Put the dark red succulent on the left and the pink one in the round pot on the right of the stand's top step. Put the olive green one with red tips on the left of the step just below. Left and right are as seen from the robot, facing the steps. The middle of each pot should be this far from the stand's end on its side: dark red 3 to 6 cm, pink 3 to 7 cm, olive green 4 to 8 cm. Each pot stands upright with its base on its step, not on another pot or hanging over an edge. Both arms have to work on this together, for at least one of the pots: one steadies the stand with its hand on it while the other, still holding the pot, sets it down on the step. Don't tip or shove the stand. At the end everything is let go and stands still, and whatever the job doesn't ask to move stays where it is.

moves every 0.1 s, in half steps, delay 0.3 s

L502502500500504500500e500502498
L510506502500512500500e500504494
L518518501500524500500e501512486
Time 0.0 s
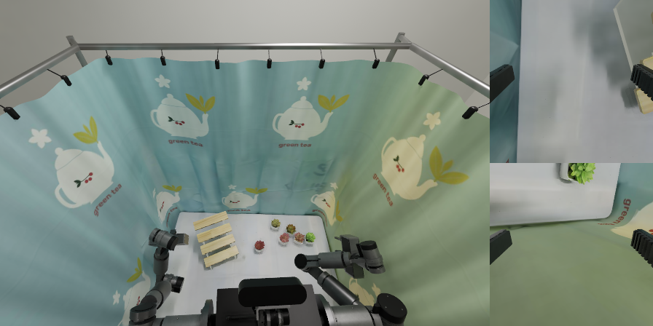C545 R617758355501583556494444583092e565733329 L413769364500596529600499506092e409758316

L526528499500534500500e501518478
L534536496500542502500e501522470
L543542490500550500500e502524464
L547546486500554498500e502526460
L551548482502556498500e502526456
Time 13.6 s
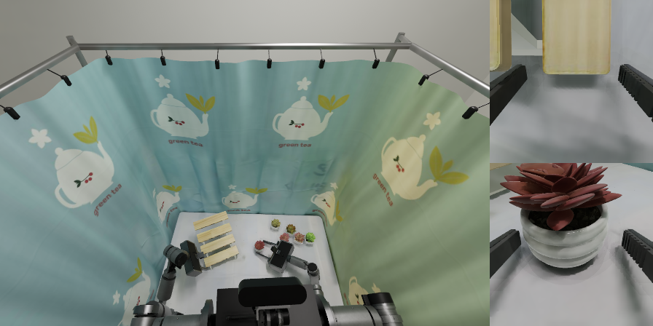C545 R524807375421538549553500585078e585772267 L446801351534593515540500408072e413773287

R496502504
R496502504 L502502500
R496502502 L500504500
R498500502 L500504500
R496502502 L502502500
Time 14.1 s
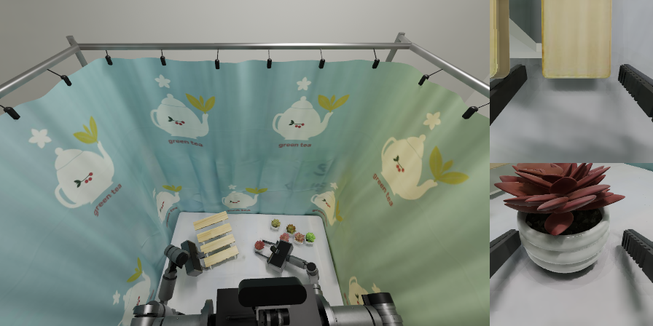C545 R522807376421538549553500585078e584772268 L446802351534593515540500408072e414774287

R496502502
L502502500
hold
hold
hold
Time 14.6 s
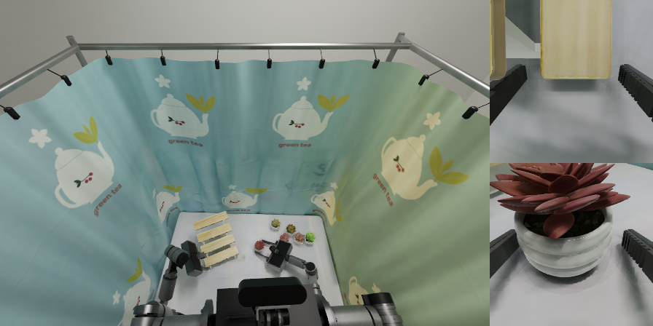C545 R522808377421538549553500585078e584772268 L447802351534593515540500408072e414774286

hold
R500500500500502498468 L498500500498500502467
R500500500500502498468 L500500500498500502467
R500500500500500500478 L500500500500500500477
R500500500500500500489 L500500500500500500490
R500500500500500500489 L500500500500500500490
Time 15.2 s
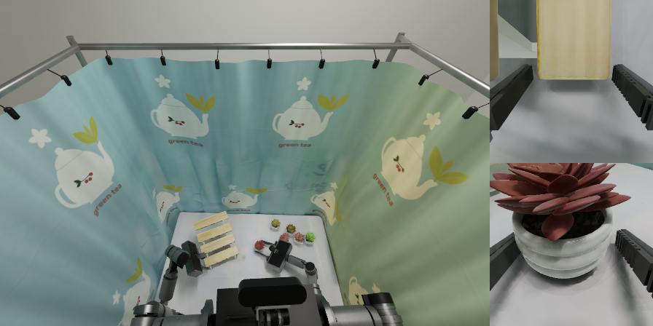C545 R521808377422539549553499585058e584772268 L447803350534593514539500408051e414774286

R500500500500500500489 L500500500500500500490
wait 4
R500488500
R500476500
R500472500
R498472500
R498472500
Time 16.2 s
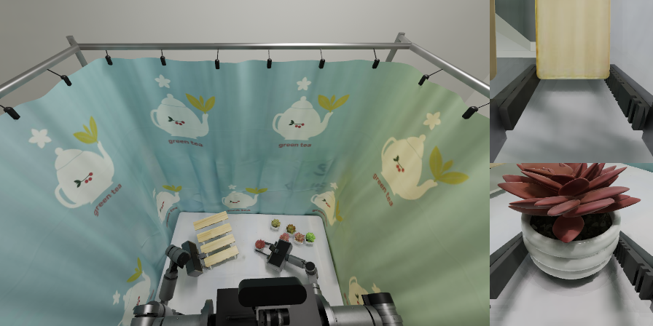C545 R522806377422539549553499585058e584771268 L447803350534593514539500408051e414774286

R500472500
R500470500
R500470500
R500482500
R496484500
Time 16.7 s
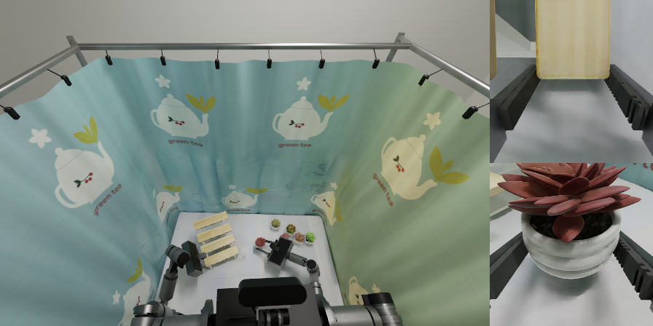C545 R522799377422539549553499585058e583771268 L447803350534593514539500408051e414774286

R490476502
R488472503
R488472503
R490472502
R490472502
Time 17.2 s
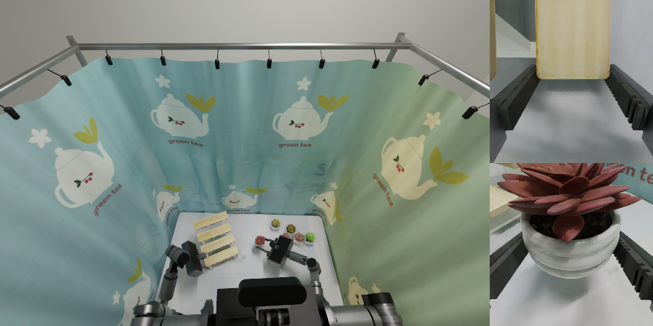C545 R520793377422539549553499585058e581771269 L447803350534593514539500408051e414774286

R488474503
R488474501
R492482502
R496492502
hold
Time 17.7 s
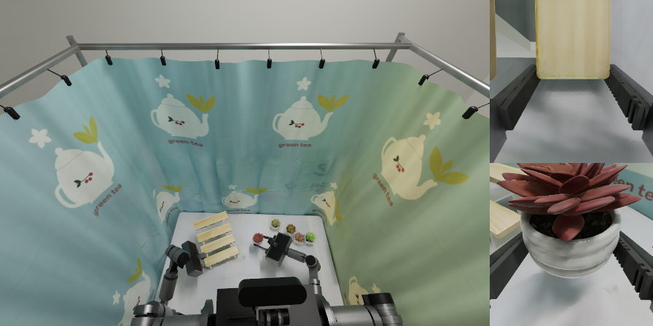C545 R518786378422539549553499585058e579770270 L447803350534593514539500408051e414774286

hold
hold
R492494502500498502490e500500506
R470484509498498506490e497500518
R437466517496496510490e492498534
R407450519495494512490e488494549
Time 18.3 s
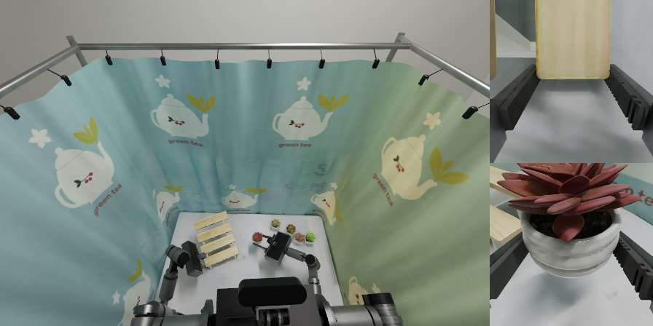C545 R517785378422539549553499585058e578769272 L447803350534593514539500408051e414774286

R385438520495492512490e485492561
R369432516496492510490e482486571
R359428509496490508490e480480579
R356432501496490506490e478472585
R360442495496492502490e478466585
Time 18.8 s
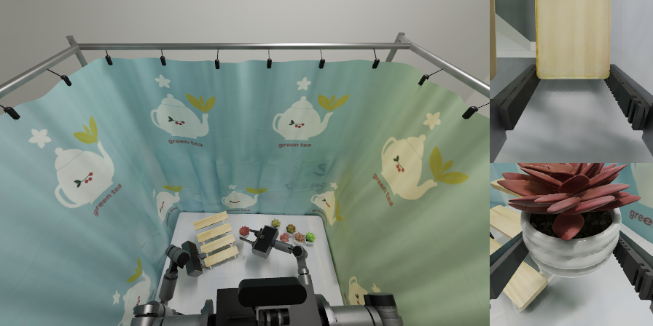C545 R494773382416534543548508587058e575768283 L447803350534593514539500408051e414774286

R368454491498494496490e478458585
R384468496502498492490e480452583
R404478505504502490490e482448579
R423488514506504490490e482446571
R443492525510506491490e485446563
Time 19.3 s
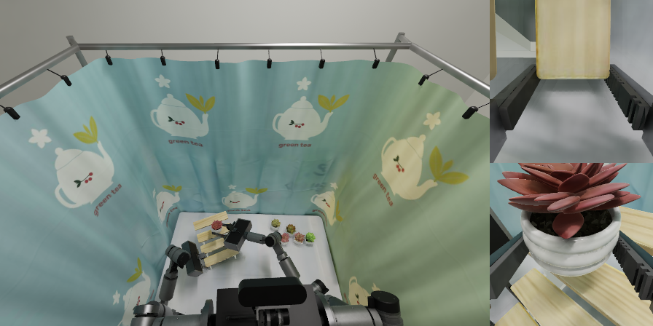C545 R455759381413535536543513589057e569758306 L447803350534593514539500408051e414774286

R460496536510510491490e487448553
R474494541512510493490e488452545
R484492539512508495490e490460536
R492492534508506496490e493468526
R497494522504504498490e495480514
